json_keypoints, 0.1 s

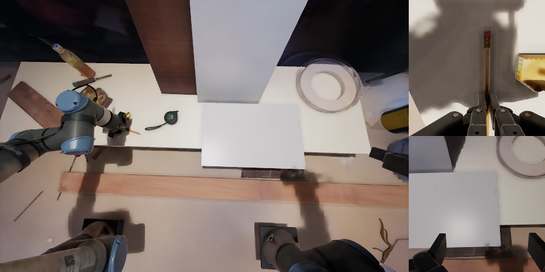R 372 -464 416, 46 0 -89, -2 -100 -1, 87. L 510 344 16, -1 0 -100, 96 -29 -1, 7. Camera 327 -76 724, 22 2 -98, 3 -100 -2
{"right": {"points": [317.4, -463.8, 522.9, 373.2, -410.5, 416.6, 371.6, -517.7, 416.0]}, "left": {"points": [510.8, 344.6, 136.4, 522.7, 340.3, 16.4, 497.0, 348.2, 16.5]}}

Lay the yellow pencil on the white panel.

{"left": {"points": [511.3, 344.6, 174.4, 520.4, 341.4, 54.4, 501.2, 347.3, 54.4]}}
